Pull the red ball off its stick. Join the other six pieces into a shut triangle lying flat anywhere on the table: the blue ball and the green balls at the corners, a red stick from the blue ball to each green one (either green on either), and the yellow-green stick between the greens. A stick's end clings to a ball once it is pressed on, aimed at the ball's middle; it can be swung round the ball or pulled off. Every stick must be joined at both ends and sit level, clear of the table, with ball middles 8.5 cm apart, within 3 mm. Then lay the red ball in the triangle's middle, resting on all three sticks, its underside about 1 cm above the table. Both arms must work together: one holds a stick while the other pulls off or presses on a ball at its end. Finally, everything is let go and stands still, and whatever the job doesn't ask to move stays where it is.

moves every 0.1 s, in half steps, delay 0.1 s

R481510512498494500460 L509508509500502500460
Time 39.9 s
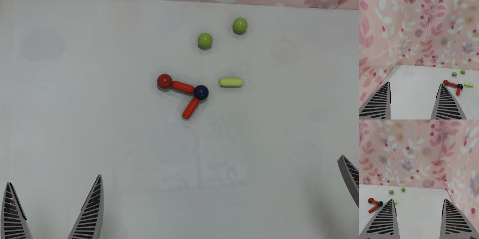C575 R595643276489537592599499512118e593593114 L466647262490538592599501511119e499592104

R462520522496488500460 L517518516498506500460
R447522533498484500460 L520524520498506500460e441530502
R440526536498484500469 L520522520498506500460e429528503
R440526536496484500478 L526520521498508500460
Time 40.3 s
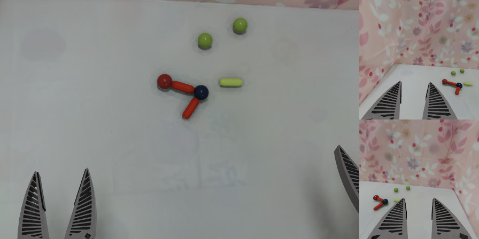C575 R587647280482540590598500519057e597601119 L469650265492539592600501508053e494596105

R440524538496482498495 L526520523498508500484
R440524538496482498500 L526524525498508500500e460532516
R440524538498482498500 L526526525498508500500e458534518
R459516528498488498500 L521516516
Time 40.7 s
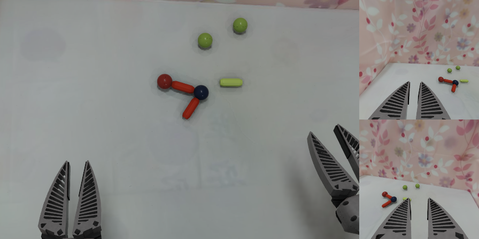C575 R577653286473543586596500529043e601613127 L473654269496540592600501504024e486601107

R457518528498486498500 L518516518498506500500
R445524533496482498500 L524524522498508500500
R440526536494482497500 L529528527498508500500
R459514528498488498500 L520520518
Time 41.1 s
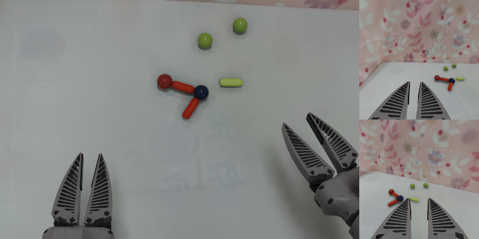C575 R566658293464546581591500541043e605624139 L478659273501541591600500499024e482607111

R457516526496486498500 L518518520498506502500
R443526527494480497500 L522524522496508502500
R438526534494478495500 L528526527496510500500
R457516526496484498500 L518518520498506500500
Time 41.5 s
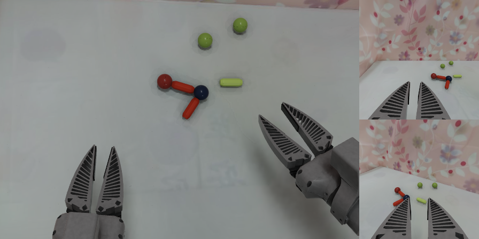C575 R556664298456550575586500551043e608632153 L483663277505543590600500494024e480613116

R457516526494484495500 L520520520498506502500
R443528525490478495500 L528528523496508502500
R439526530491476493500 L529528527496510502500
R443526533491474491500 L533530529496512502500
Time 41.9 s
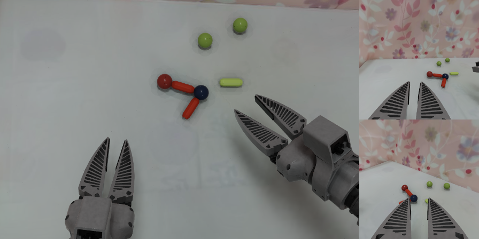C575 R546669302448555565578500562043e611637169 L488668281510545589599500489024e477619121

R442528535491472489500 L537534532494514501500
R461518530493480491500 L529526527494510501500
R465518531491478489500 L531526529494512503500
R455528530489470485500 L541536534492514503500
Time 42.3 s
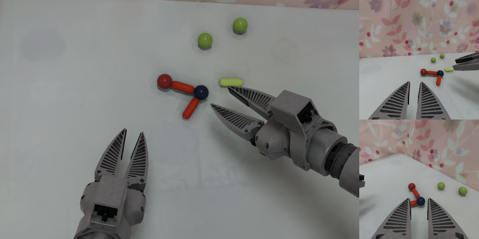C575 R535676306442563551566501575043e614639191 L495674287517549585598500481024e473625130

R468524541490468481500 L546538539490516503500
R478518544490470481500 L546536539489518505500
R492502537497484488500 L524520526494512503500
R499498534499486488500 L520516524494510503500
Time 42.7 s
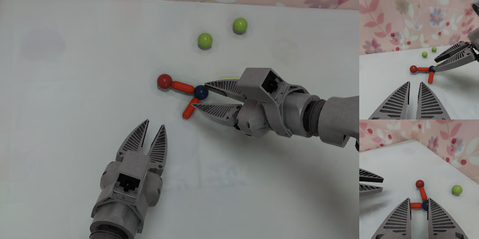C575 R528682311441574533549501587043e617634215 L504681293525555579595500470024e469632143

R490512517493480487500e508460579 L526520523492512503500
R497504530497482488500 L526518523493512505500
R501494528501490492500 L513510515496506504500
R498496520499492494500 L509510513496504502500
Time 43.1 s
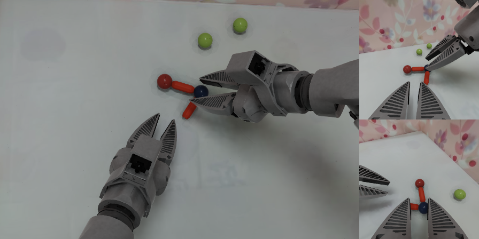C575 R526685314444579523539501592043e618628228 L509685296530560575593500463024e465635153

R495504514499490492500 L513512511496506504500
R496500520501490492500 L513510511496506504500
R496498516501492494500 L507508511498506502500
R497498514500494496500 L505508509498504502500
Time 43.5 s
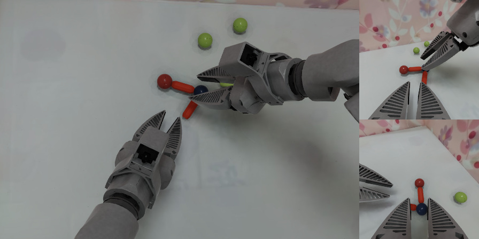C575 R526686315446583518533501594043e617624234 L512687298532562572591500459024e464636158

R495498512500494496500 L505506507
R497500510500494496500 L507506507498504502500
R497498510500494496500 L505506507
R497500510500494496500 L505506507498504502500
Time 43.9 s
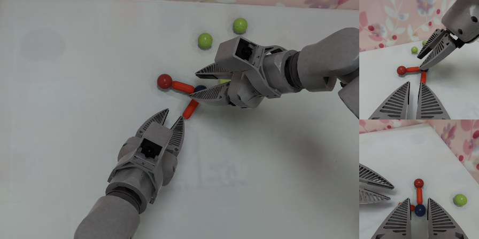C575 R525687316448584515529501596043e615622238 L514688300533563570590500457024e463637161

R497498510 L502506502
R499496506
hold
hold
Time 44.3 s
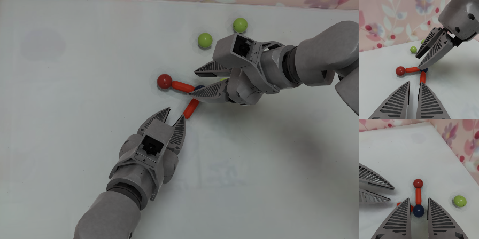C575 R525687317449585514527501596043e614621240 L514688300534564569590500456024e462637164

hold
R488516503500500500489 L505514513498500502482
R477532506500498500489 L512526525498500502482
R475538508500498500495 L513528535
R475536510 L512524537502498500506
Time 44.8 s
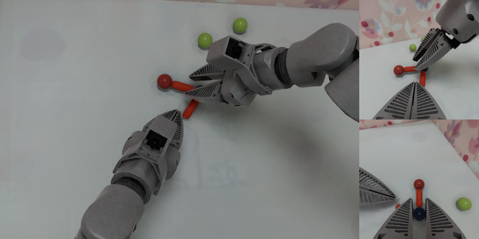C575 R522691317449585513526501596032e612621240 L516692303534565568590500456000e463638167

R479528508 L511516529502498500506
R485520505 L508512521502500500506
R491512505 L505506515502500500505
R494510503 L505504511
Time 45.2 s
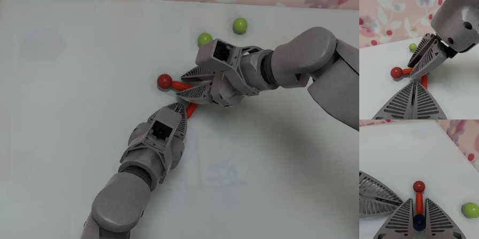C575 R518696319449585513526501597032e608622240 L517696307533565568590500456003e465639171

R498506504 L503500506
L502498504
R502500502502500500468 L500496504
R502498502502500500468 L500496504
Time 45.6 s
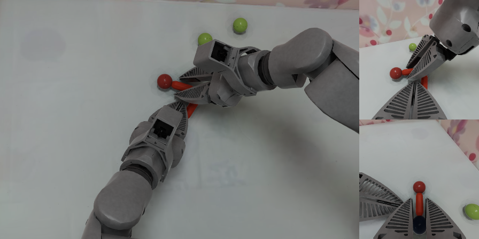C575 R518697319448585513526501597024e608622240 L518697308533565569590500456003e465639171

R502498502500500500484 L511498493
R502500500500500500484 L522498482
R500500500500500500484 L531498475
L533500475
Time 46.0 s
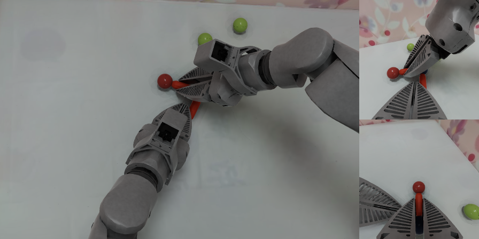C575 R518696319448585513526500597017e608622240 L521696306533565569590501456003e467639170

L536500479
L536500483
L537500490
L537500496
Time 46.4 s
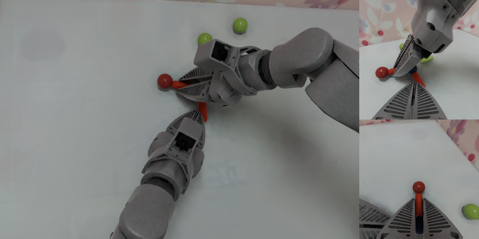C575 R518696319448585513526500597017e608622240 L528696303533564569590501456003e470640168

L534502499
L528502503
R509492491500490500490 L507486487
R520486480500480500490 L489470469
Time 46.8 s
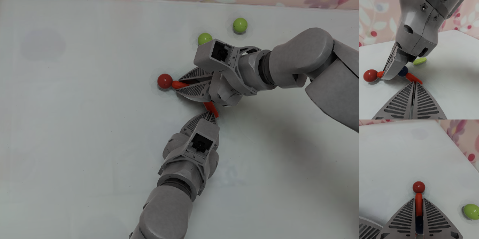C575 R518696318448585513525501597017e609622240 L534696303533564569590500456003e473640169

R532488477502472500490 L478464458498512500500
R539494474502466500490 L470464453496524502500
R541498472500464498490 L473474469496532504500
R543500476502466498490 L481484486495536506500
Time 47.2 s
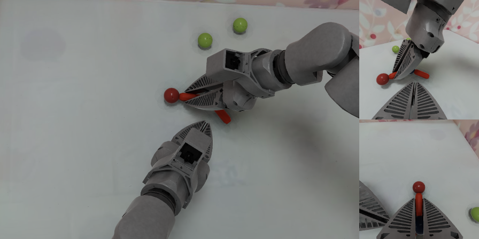C575 R523695311446584501503501600017e616619241 L530689295541566563584499446003e464638168

R541498476502466500490 L480490498495536506540
R543500472500464500490 L478494502495536506540
R541500476500468498490 L480492504497534506535
R532498481502474500490e520470518 L481492506499530506517
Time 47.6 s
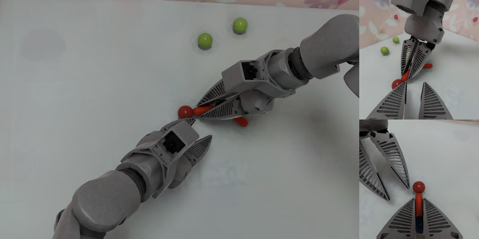C575 R530695305448584488480501598017e620616243 L528688293552569550570499428039e448633177

R526498484502478500490e520468520 L485494507500524504508
R515490508502490500490 L494496503500512502500
R510492503500492500490 L496496502500512502500
R509496489500490502490 L498496496498518502500
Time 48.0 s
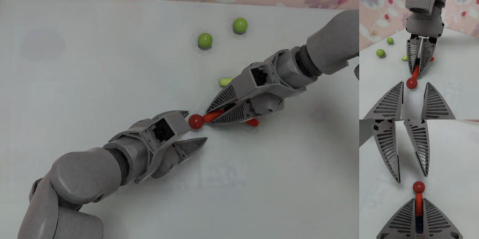C575 R535696302451585481464500593017e623611246 L525687293558571540557500418055e440626186

R509498489500490502490e511478511 L492496501500518504500
R511500491500490500490e511474515 L494496503500514502500
R509488509502494500490 L496496502500512502500
R501490506 L496496500500518502500
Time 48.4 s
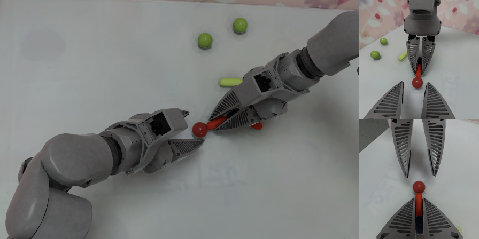C575 R537696299453585477457500590017e624608248 L523687293560573533547500412055e436622192

L494494499498524502500
Re509482509 L488492503498524504500
Re509482509 L491492505500514502500
R500490516 L497492506
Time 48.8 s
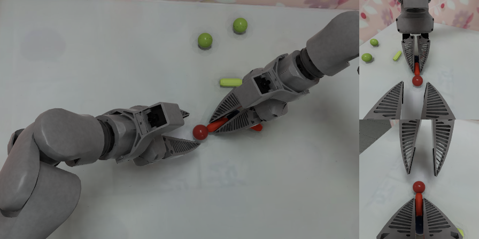C575 R538696298453585476456501590017e624606249 L522687292563575522534500406055e433618198

R498498504 L504498498
R499504494 L504498496
R499502494 L504498496
R498502496 L504498496
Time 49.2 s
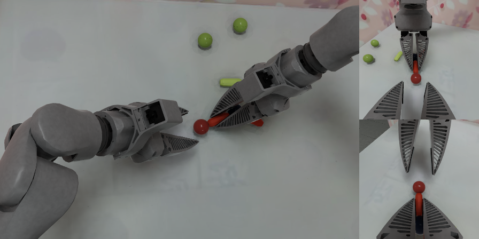C575 R538695299452585477457500590017e624605249 L522686293563575522533500406055e433617199

hold
hold
hold
hold
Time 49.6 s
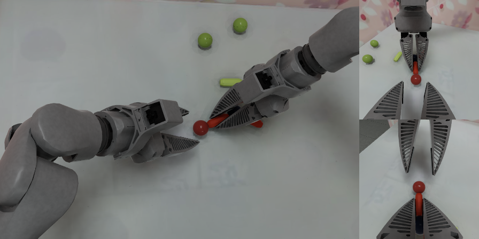C575 R537695299452585477457501590016e625605249 L522686293563574522533500406055e433617199

L512514503
L525530509
L526534517
L526532519
L519526516e508500517
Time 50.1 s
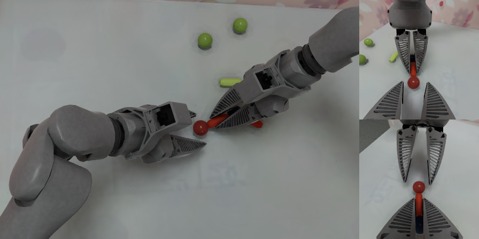C575 R537695299452585477457501590016e625605249 L527692293564574521532499405055e435619201

L513518513e501496514
L503510512
L503506508
L503500506502498500460
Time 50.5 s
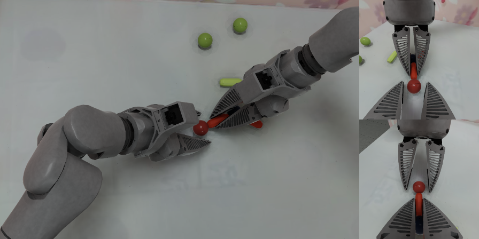C575 R537695299452585477457501590016e625605249 L530695295563574521532499405055e437619203

L499494506502498500460
L500496502500500500465
L500498500500500500468
L488498497500500500468
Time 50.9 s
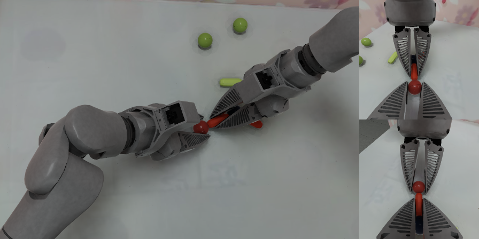C575 R537695299452585477457500590016e625605249 L530695295563574522533500406033e437619203

L479498492500500500468
L467498507500496500490
R504502500 L459500524500492500490
L456498542502488498490
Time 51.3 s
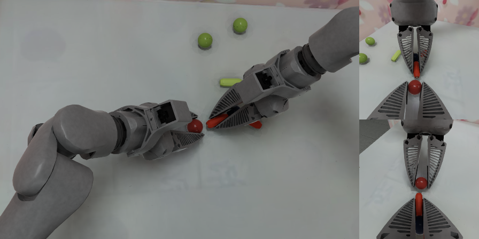C575 R537695299452585477457500590016e625605249 L526694296563574523534500406033e435618202

L453494554502484496490
L461496544500488496490
L465500547500488496490e497492512
L462498561502486496490
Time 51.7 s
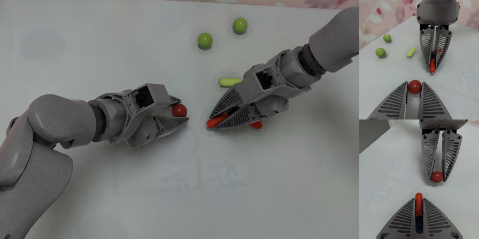C575 R537695299452585477457500590016e625605249 L518694304563573528541500409033e434618202

L465500551504488498490
L471500551502488496490
L468506557502488496490
L466506563502486496490
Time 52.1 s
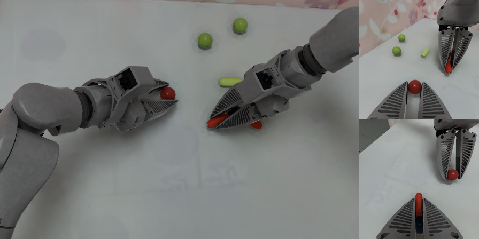C575 R537695299452585477457500590016e625605249 L511694315562570535550500413033e435617205

L468506561502488496490
L475504550502490498490
L482502540502492498490
L490502521502496498520
